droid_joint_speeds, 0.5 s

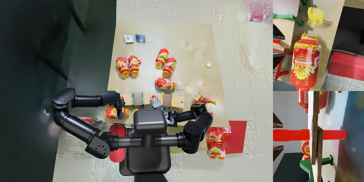R joints -43 -44 119 -99 133 38 64, 369 -109 140, 93 25 -26, -26 97 1, 34. L joints -114 57 -142 -139 -17 2 -60, 270 186 240, 0 0 -100, -18 98 0, 25. Camera 32 51 1326, 32 0 -95, -3 -100 -1

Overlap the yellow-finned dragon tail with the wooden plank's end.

[0.01, -0.10, 0.05, -0.16, 0.14, -0.02, 0.12, 0.67, 0.00, 0.00, 0.00, 0.00, 0.00, 0.00, 0.00, 0.76]
